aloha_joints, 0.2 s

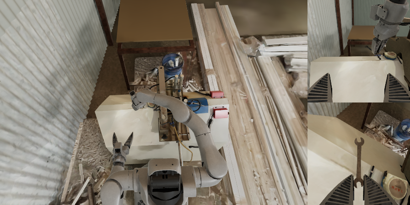R joints 50 13 -119 -53 151 -43 -42, 592 156 56, 38 8 -92, 50 -86 13, 21. L joints 128 -4 -8 -164 -5 18 -7, 338 254 120, 93 -2 -37, -1 -100 1, 117. Camera -101 31 1326, 49 0 -87, -3 -100 -2
[2.234, -0.062, -0.144, -2.861, -0.090, 0.309, -0.120, 0.98, 0.876, 0.221, -2.081, -0.922, 2.644, -0.759, -0.740, 0.17]

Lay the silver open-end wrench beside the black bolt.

[2.234, -0.062, -0.144, -2.861, -0.090, 0.309, -0.120, 0.98, 0.828, 0.252, -2.085, -0.866, 2.630, -0.768, -0.718, 0.15]
